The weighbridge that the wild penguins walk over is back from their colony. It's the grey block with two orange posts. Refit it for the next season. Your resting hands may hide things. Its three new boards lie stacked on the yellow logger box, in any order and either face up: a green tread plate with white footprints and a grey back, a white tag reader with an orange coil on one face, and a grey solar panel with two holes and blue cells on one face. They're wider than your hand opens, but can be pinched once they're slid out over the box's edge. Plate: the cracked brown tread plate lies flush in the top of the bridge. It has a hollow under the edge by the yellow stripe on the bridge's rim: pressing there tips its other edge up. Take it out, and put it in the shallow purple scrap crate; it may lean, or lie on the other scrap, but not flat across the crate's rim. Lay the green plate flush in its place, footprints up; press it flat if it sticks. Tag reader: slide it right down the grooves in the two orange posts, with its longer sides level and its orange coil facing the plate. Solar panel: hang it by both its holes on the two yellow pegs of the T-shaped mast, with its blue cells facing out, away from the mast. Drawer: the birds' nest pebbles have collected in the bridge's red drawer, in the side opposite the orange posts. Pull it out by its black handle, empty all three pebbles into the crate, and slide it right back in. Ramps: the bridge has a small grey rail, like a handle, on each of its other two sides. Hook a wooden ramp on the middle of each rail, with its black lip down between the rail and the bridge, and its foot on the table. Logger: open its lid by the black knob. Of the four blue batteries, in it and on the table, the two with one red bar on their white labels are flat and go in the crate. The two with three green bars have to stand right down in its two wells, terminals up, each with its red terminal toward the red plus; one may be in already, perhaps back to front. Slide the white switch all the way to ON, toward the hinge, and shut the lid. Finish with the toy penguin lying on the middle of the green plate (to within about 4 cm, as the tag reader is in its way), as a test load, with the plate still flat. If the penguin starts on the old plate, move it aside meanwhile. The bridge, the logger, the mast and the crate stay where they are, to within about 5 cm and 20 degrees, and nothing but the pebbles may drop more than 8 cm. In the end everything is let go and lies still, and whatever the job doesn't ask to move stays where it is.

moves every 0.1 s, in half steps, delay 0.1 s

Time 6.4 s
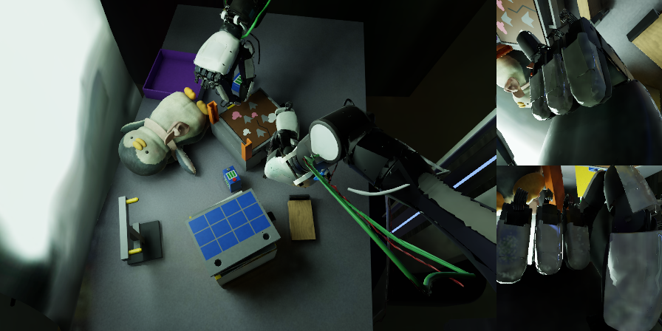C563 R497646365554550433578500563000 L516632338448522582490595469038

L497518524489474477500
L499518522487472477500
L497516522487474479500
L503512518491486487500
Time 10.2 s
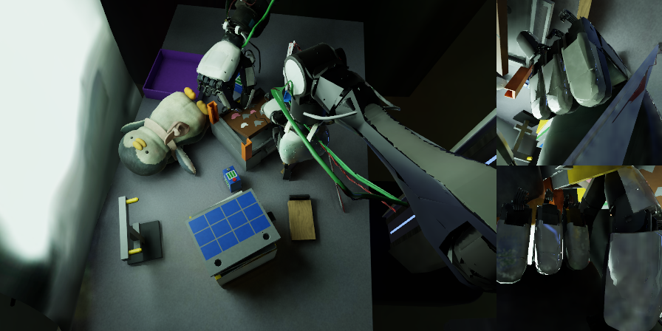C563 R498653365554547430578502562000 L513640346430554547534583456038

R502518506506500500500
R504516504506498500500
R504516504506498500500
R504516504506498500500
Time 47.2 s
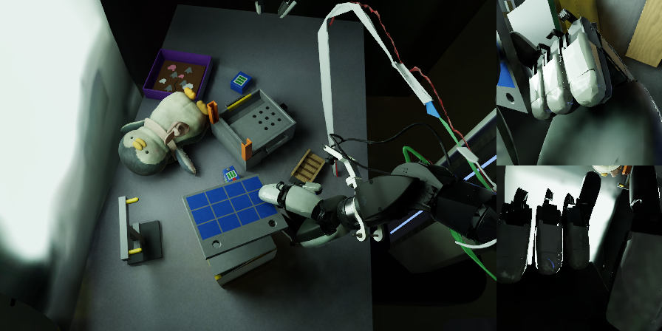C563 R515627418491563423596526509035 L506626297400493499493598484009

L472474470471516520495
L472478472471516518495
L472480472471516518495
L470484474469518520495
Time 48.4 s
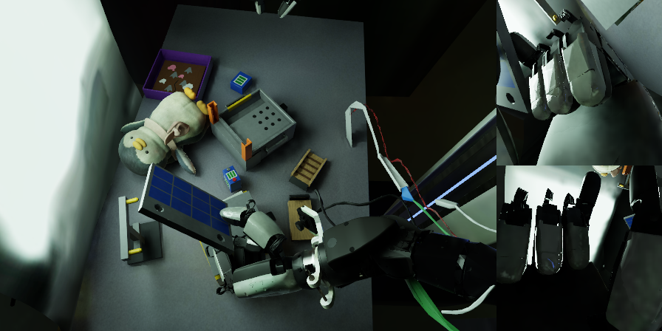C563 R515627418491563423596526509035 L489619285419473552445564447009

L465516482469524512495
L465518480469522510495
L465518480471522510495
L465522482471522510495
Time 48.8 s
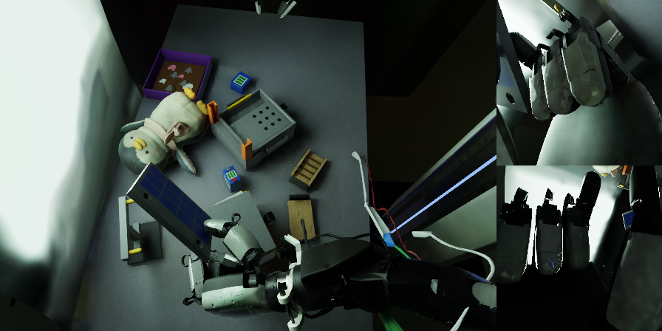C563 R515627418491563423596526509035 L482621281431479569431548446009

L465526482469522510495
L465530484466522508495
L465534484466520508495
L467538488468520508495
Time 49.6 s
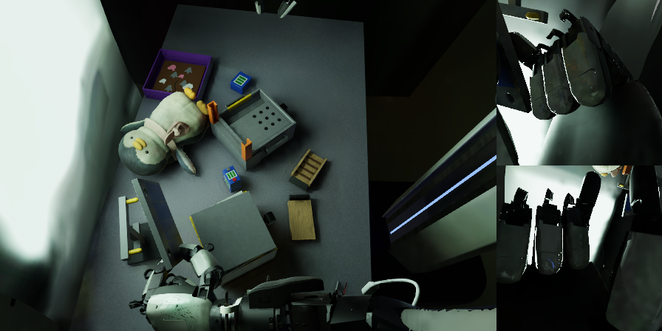C563 R515627418491563423596526509035 L470634274457511589412517455009

L474556502468520502495
L472556506472518502495
L472554508474514502495
L475548510480512501495
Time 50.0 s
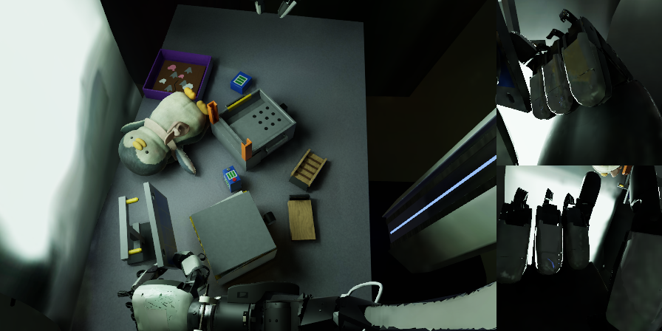C563 R515627418491563423596526509035 L466644273468531590407507464009

L485528511490508501495
L485522509492504502495
L480516507
L480514505498500504495
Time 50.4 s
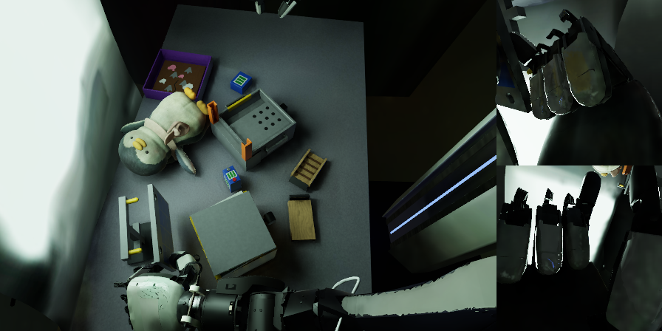C563 R515627418491563423596526509035 L462649274472538588405504468009

L484514507
L487514509498500502495
L488514507
L488510507500500502495
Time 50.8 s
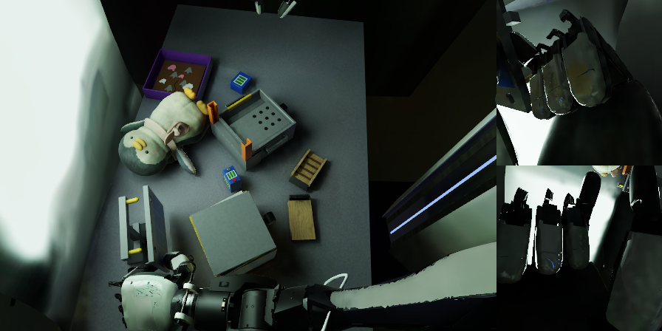C563 R515627418491563423596526509035 L460652275471539587405502468009

L486510505498500502495
L490508505
L496504506
L498502504
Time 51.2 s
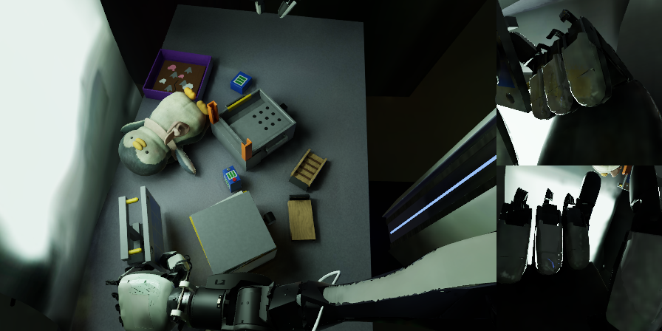C563 R515627418491563423596526509035 L458653275471540587405500468009

hold
hold
hold
L500498504
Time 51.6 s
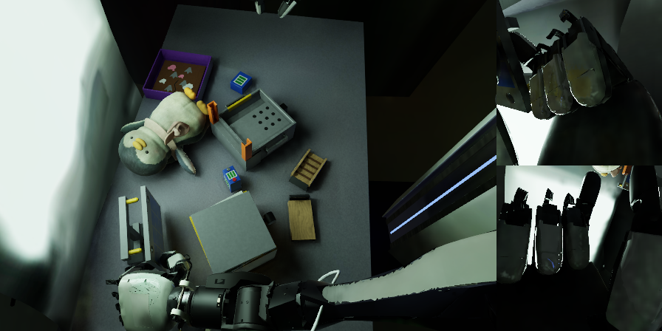C563 R515627418491563423596526509035 L458653275471540587405500468009

L500498504504498498495
L500498504506498498495
L502496502504498498495
L496500500
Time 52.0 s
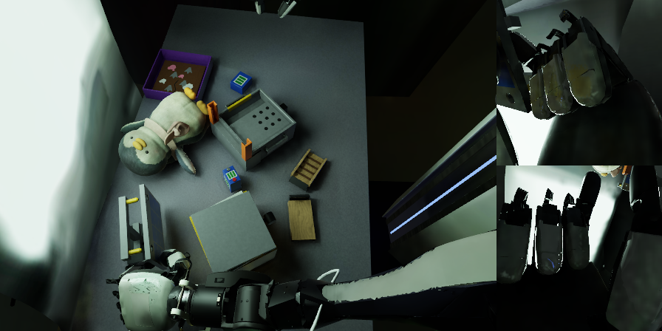C563 R515627418491563423596526509035 L458653276471538588405502467009

L490500499
L484500495
L484502497
L486504499
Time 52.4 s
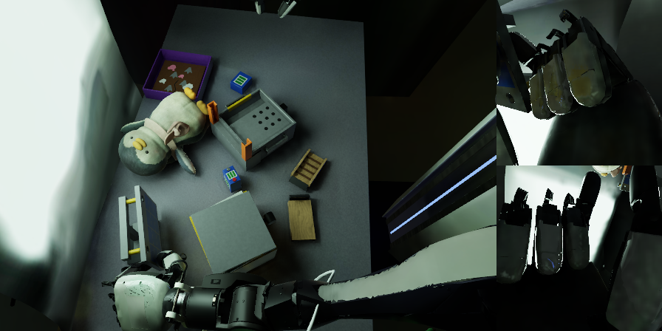C563 R515627418491563423596526509035 L456653276470538588406503467009

L486504499
L490502499
L496502498
hold
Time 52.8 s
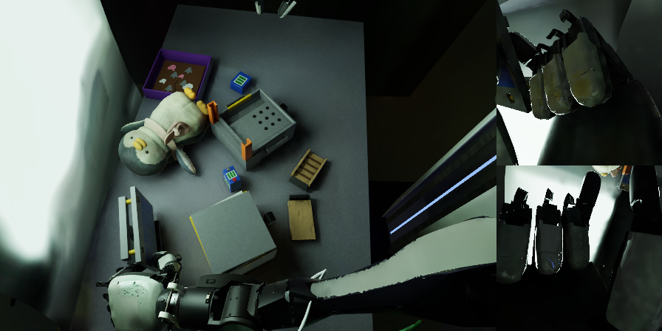C563 R515627418491563423596526509035 L454654275470538588406503467009

hold
hold
L498500500
L496500500500496500495
L492502500
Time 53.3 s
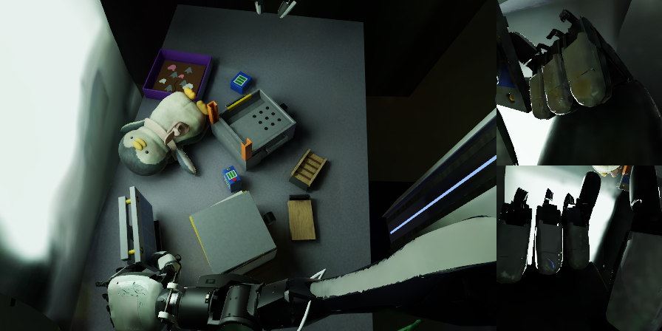C563 R515627418491563423596526509035 L454654275470539587406502467009

L492500502
L490504499
L488504497
L490504497
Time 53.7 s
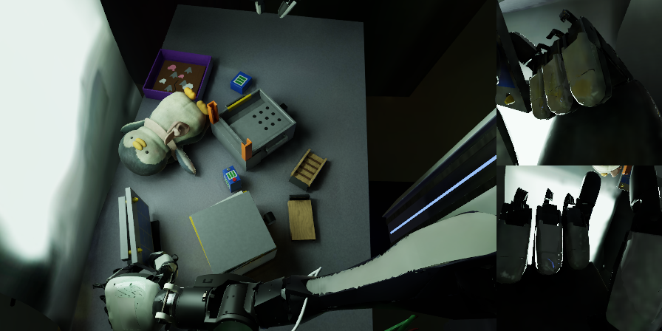C563 R515627418491563423596526509035 L452654275469537587406503465009

L494502498
L498502500498500500524
L498500500500500500524
L498500502500500500517
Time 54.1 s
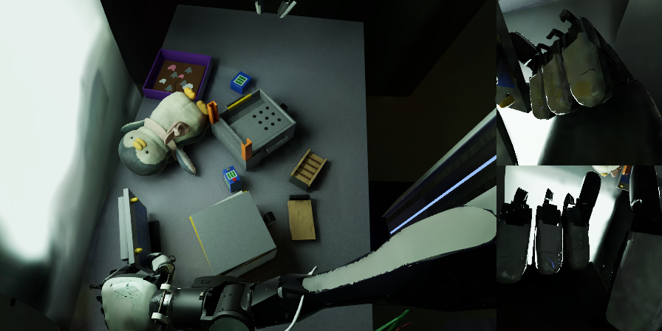C563 R515627418491563423596526509035 L451654275469538587406503465013

L500504500498500500511
L502502502500500500507
L502502502500500498506
L500500502500500498505
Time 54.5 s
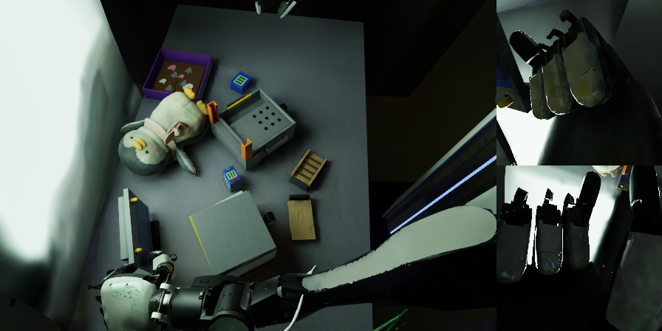C563 R515627418491563423596526509035 L451654275469538587406502465022

L500500498498500500505
L503500482
L508498471
L510502463
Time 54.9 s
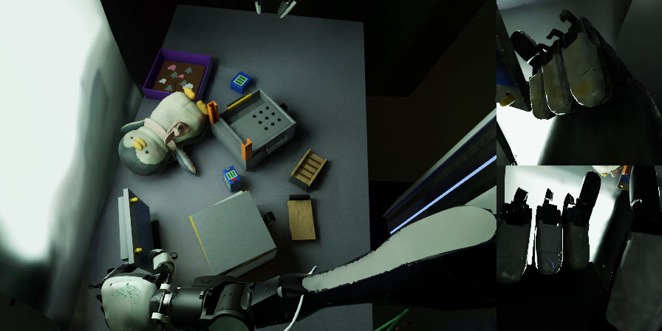C563 R515627418491563423596526510035 L451654275469536588406503465022

L504498472
L503498478
L503500480
L505500478
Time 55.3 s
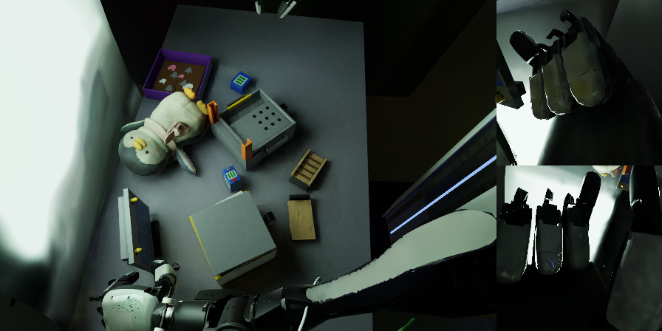C563 R515627418491563423596526510035 L452654270469537587406503465022

L505502480
L505500484
L503500482
L501498484
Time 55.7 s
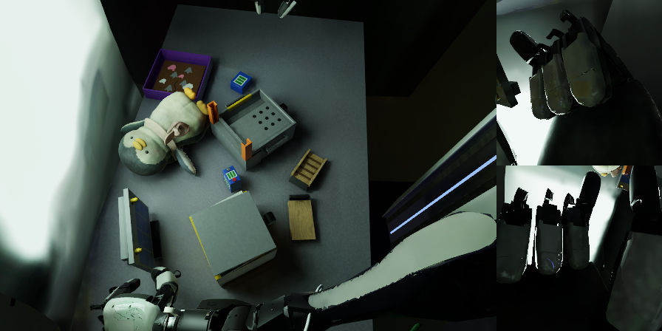C563 R515627418491563423596526510035 L453654267469537587406503465022

L501500488
hold
hold
hold
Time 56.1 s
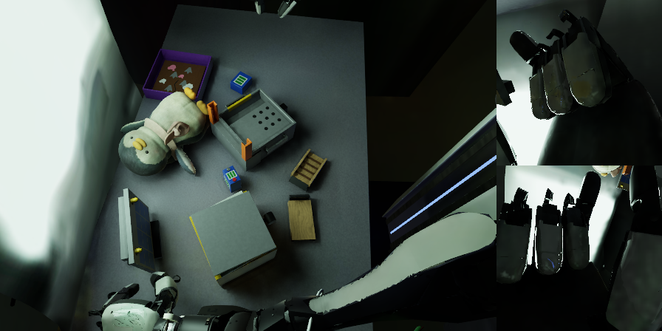C563 R515627418491563423596526510035 L453654265468538587406502465022

hold
L520480495504496498507
L539460490508490498507
L556426501520482499510
L565406508520478501509
L565406542516478503511
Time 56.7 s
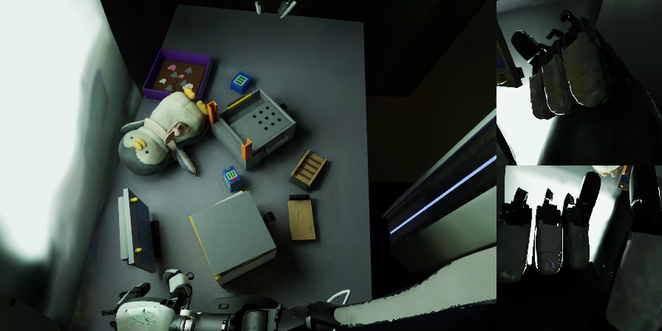C563 R515627418491563423596526510035 L461649266466539586408503462026

L565410572510478505510
L557430587500482502511
L552454593494488496509
L539470584494492494508
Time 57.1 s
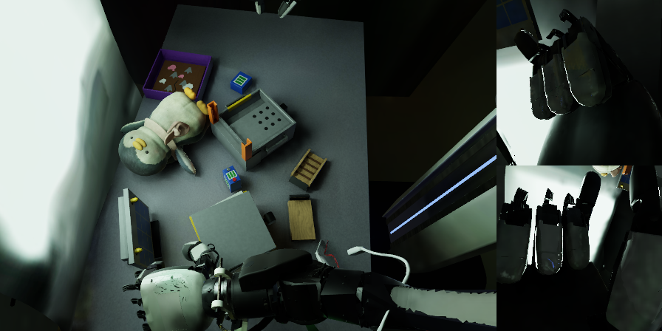C563 R515627418491563423596526510035 L470637275457542580412498453033

L529484576487494491509
L525492575479496489508
L516494559490496493506
L520502565489500489506
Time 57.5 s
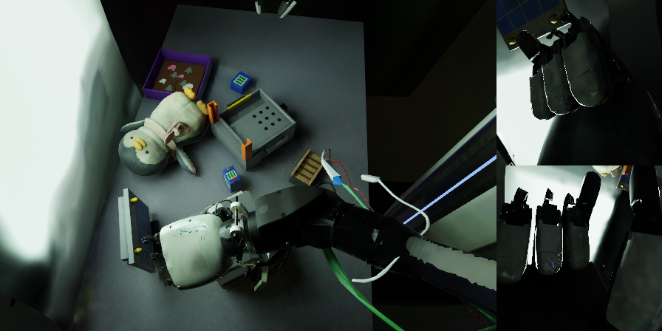C563 R515627418491563423596526510035 L475634288457555572413496450037

L522506557479500485506
L513500545489498491506
L515504545487500489505
L516508537479502485505
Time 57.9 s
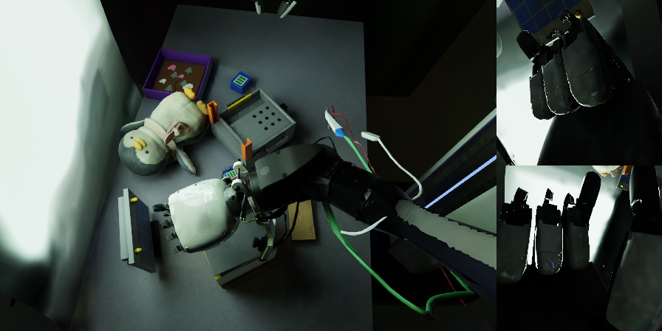C563 R515627418491563423596526510035 L479635296462567564413497451039

L512504537485500489500
L510506535489502491500
L510508525487502491500
L507506518487500491500
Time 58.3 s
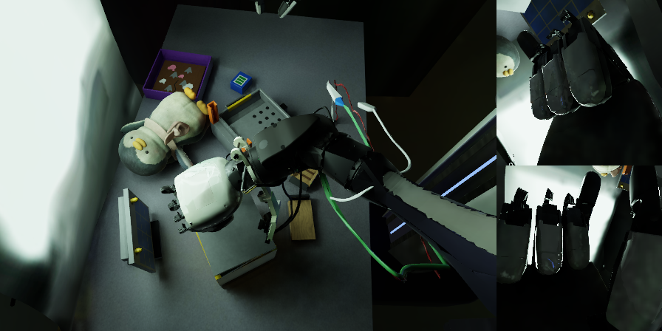C563 R515627418491563423596526510035 L482636301469578555412498452040

L507504520490502493500
L507504520490502493500
L509506517487502491500
L507504518488502493500
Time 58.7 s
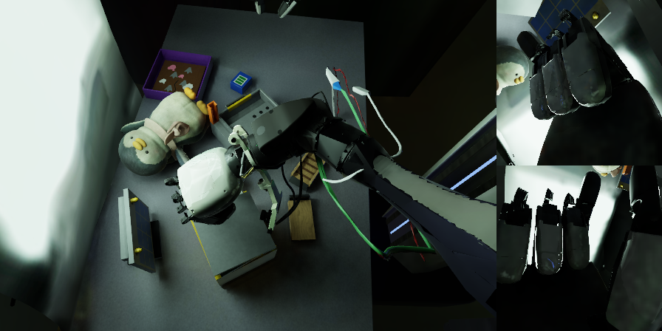C563 R515627418491563423596526510035 L484638303474584547412499453040

L503502516496500496500
L501500510
hold
hold
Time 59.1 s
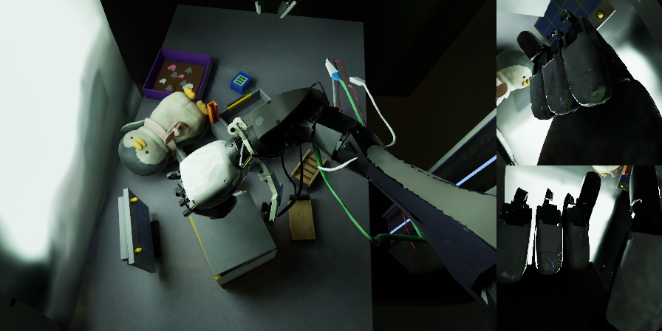C563 R515627418491563423596526510035 L485638304476587544412500453040

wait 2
L498512500
L500526500
L505532492
L507528490
L511514477
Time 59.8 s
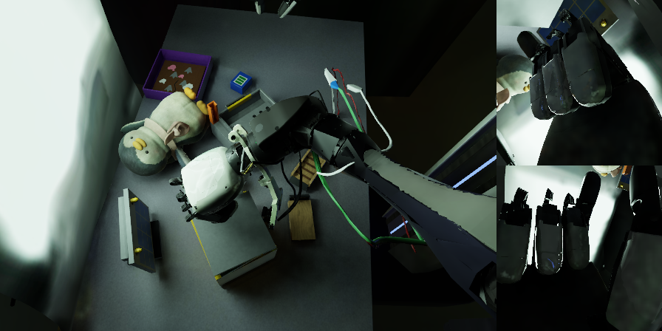C563 R515627418491563423596526510035 L485642304476586544412500452040

L514504467
L515500457
L517500455
L517502455
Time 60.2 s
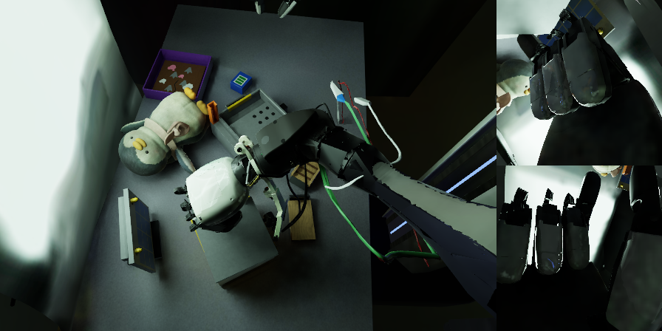C563 R515627418491563423596526510035 L487643299476586545412500453040

L517502459
L512502469
L509502479
L505502490
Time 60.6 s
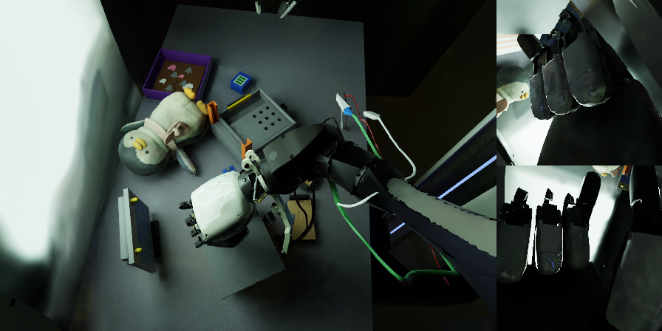C563 R515627418491563423596526510035 L490643293476586545412500453040

L504502496
L498488504
L495474512
L496464506512496505500
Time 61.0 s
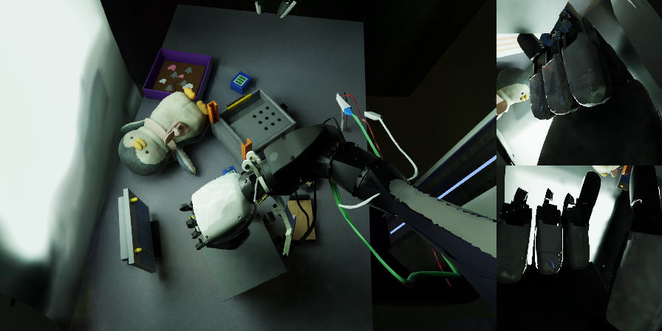C563 R515627418491563423596526510035 L490642293477587544412500453040

L500464498525492508500
L505474480529488510500
L504480468533484512500
L508484463533484510500
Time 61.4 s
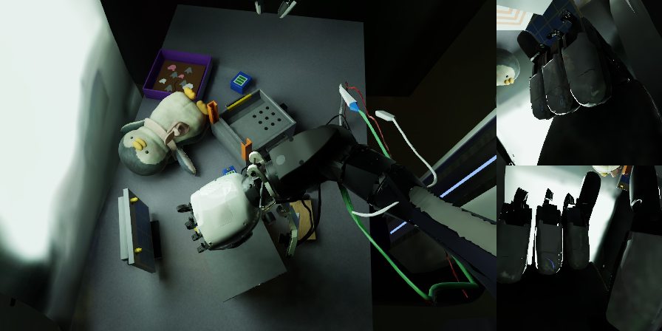C563 R515627418491563423596526510035 L489636293468576557415504447040

L510486463531486508500
L510488461530484506500
L510488461532484506500
L511488459532482506500
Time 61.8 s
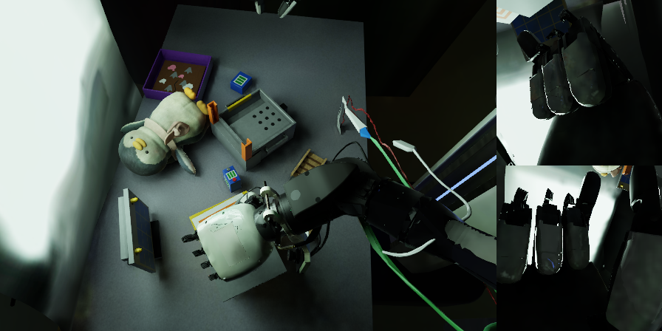C563 R515627418491563423596526510035 L491634288456558569421513440040

L513490457530482504500
L513492455530482502500
L513492455530482500500
L513492455530482500500
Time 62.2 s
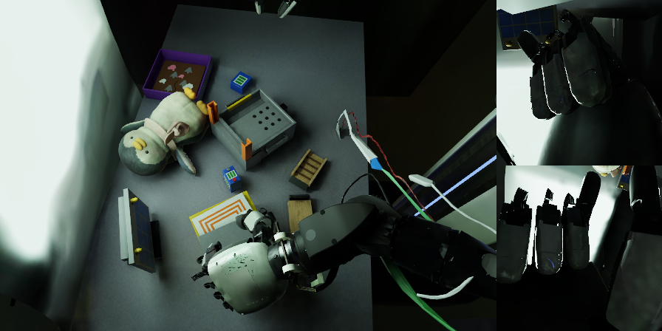C563 R515627418491563423596526510035 L492632281445538574429526434040

L511492453532480500500
L513494451530480498496
L513496449528480496500
L513496449528480494500
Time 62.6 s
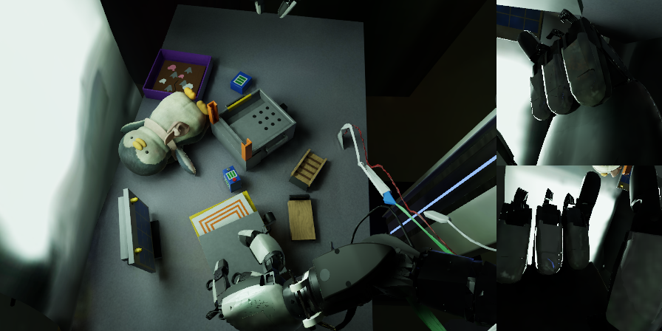C563 R515627418491563423596526510035 L495631274435520573439542433040

L513498449530480492500
L513500451529480490500
L513504451527480490500
L513508455529482486500
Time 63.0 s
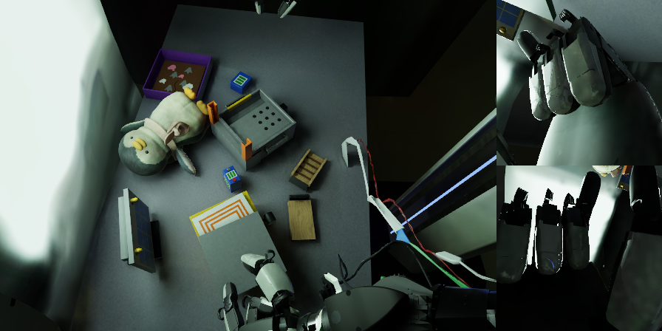C563 R515627418491563423596526510035 L497630265424508565452561437040

L517516457527488482500
L514520465529490480500
L514528473527496476500
L513532487530500474500
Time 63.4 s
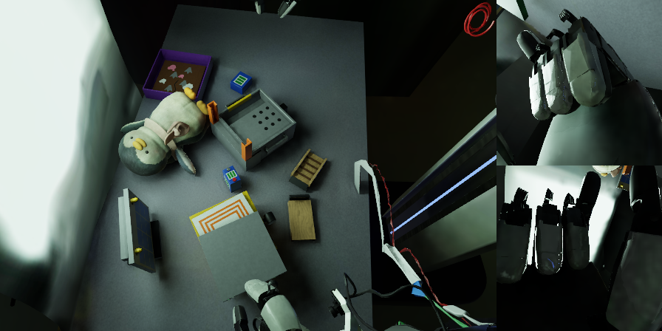C563 R515627418491563423596526510035 L500633256419505559466577446040

L516536497530506470500
L518540503526516470500
L518538507524518472500
L513532511530514474500
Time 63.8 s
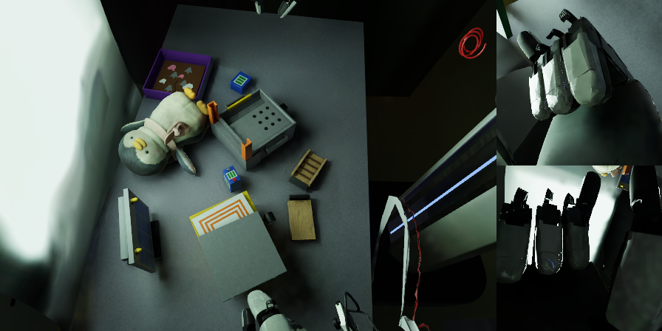C563 R515627418491563423596526510035 L502638255422507563480592465040

L513528515529516476500
L509522513519510485500
L507518514515510489500
L507516514517510489500
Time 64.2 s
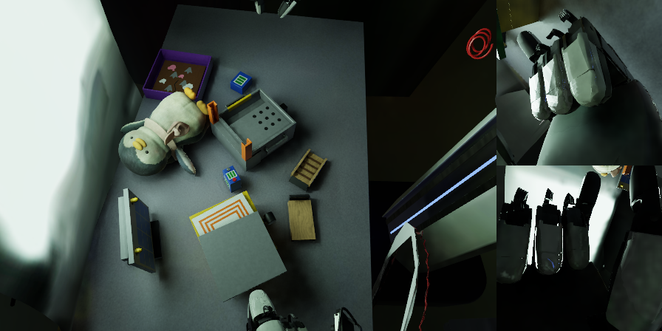C563 R515627418491563423596526510035 L504642257429506570490598482040

L505516512519510489500
L505514512513508491500
L505512514513508491500
L507510514517510491500
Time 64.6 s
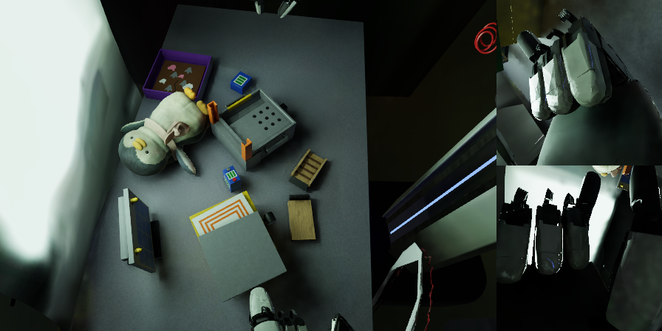C563 R515627418491563423596526510035 L504644259433503575496600492040

L505508512516508493500
L504510508508502496500
L504508504
L502502502
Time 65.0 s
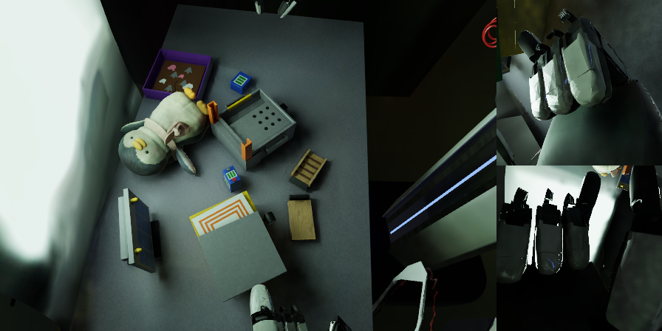C563 R515627418491563423596526510035 L505645260436500577499600500040

hold
hold
L493502516500502500495
L484502531500502500495
L480500535500500500491
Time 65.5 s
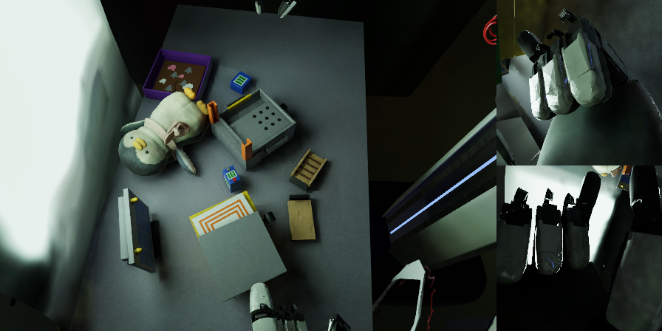C563 R515627418491563423596526510035 L504645262436500577500600499038

L486500533500502500493
L493500522
L497500512
L498502504500500500471
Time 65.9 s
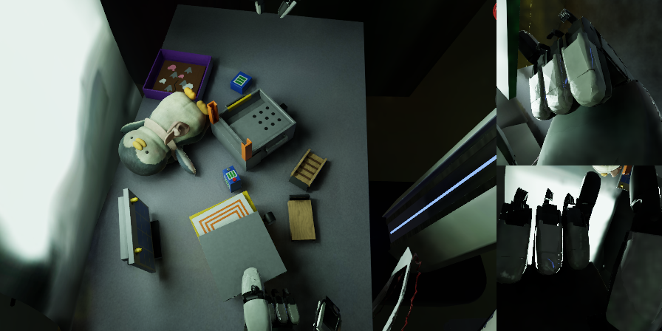C563 R515627418491563423596526510035 L502645268437500578500600500032

L500500502500500500471
L500500500500500500483
L498498500500500500495
L498498500500500500495
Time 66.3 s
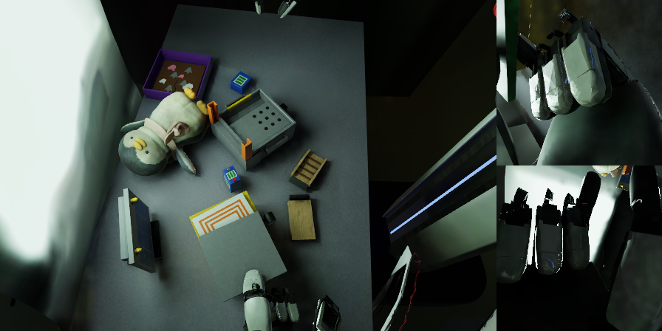C563 R515627418491563423596526510035 L502645268437500578500600500009

L500500500500500500495
L500480500
L500458500
L500444498
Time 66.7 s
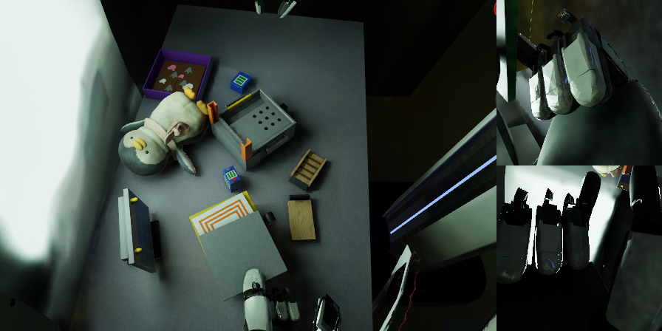C563 R515627418491563423596526510035 L502644268437501578501600500009

L498440494
L498462494
L500482496
L500496498
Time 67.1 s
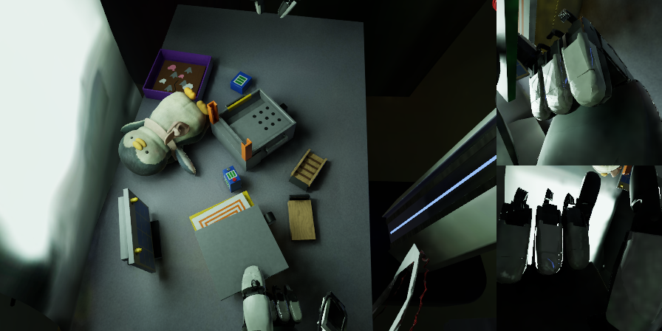C563 R515627418491563423596526510035 L501636268437500577500600499009

hold
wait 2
R508494471501492510500 L515486523510500495495
R516488443499486518500 L529472546517502491495
R515490449495488512500 L524476537514502493495
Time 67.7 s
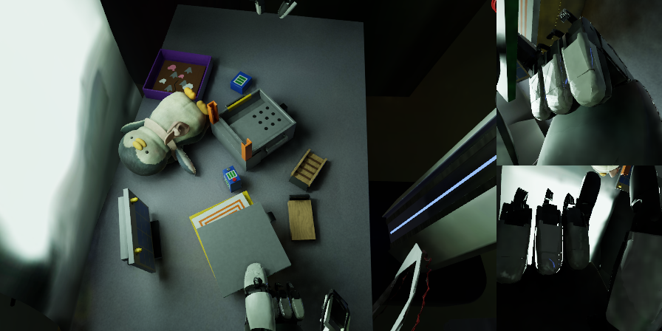C563 R516627416490564424595530513035 L503634270437499578502600503009

R515488449493490512500 L524474535514504495495
R516486441495488518500 L527468542518502493495
R523482424493484520500 L534462556523504491495
R523482424493484520500 L538464558523506491495
